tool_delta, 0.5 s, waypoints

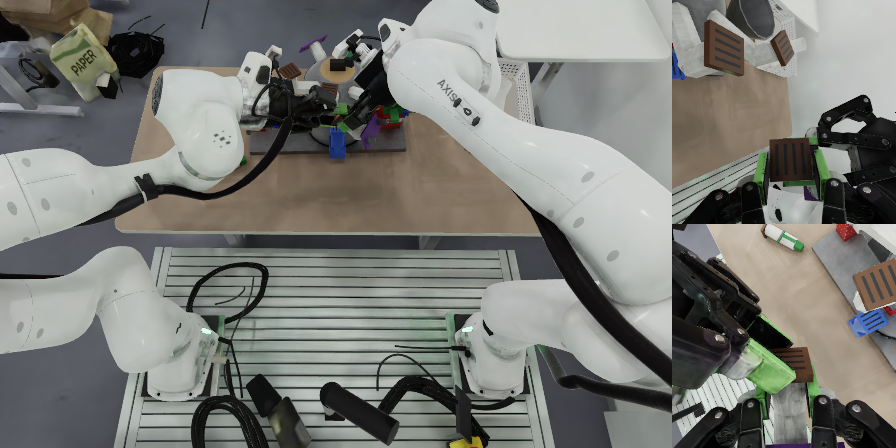R 37 673 552, -52 86 6, 41 19 89, 28. L 12 662 557, 82 48 31, 52 -85 -6, 38. Camera 1009, 2 91 43, 100 -2 0

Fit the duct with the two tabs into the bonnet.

R500500500500500500512 L501500501500500500462
